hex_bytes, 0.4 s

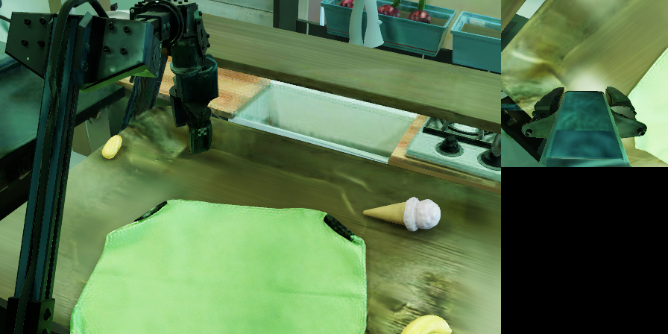R -75 453 766, 3 99 11, 38 9 -92, 56. Camera 515, 0 55 83, 100 0 0

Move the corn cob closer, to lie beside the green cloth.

6F37067F07F67DD592000
